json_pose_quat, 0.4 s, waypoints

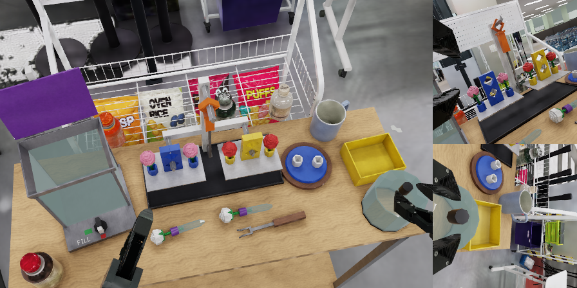R 443 -403 204, 81 12 -57, 15 -99 -1, 51. L 446 168 287, 90 -35 -26, -10 41 -91, 47. Camera 152 77 1088, 47 -8 -88, -17 -99 0
{"right": {"position": [0.443, -0.403, 0.204], "rotation": [0.037, -0.885, -0.064, -0.460], "gripper": 0.051}, "left": {"position": [0.446, 0.168, 0.287], "rotation": [0.427, -0.329, 0.722, -0.434], "gripper": 0.047}}

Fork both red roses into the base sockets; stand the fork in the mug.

{"right": {"position": [0.440, -0.385, 0.245], "rotation": [0.052, -0.876, -0.093, -0.470], "gripper": 0.044}, "left": {"gripper": 0.048}}
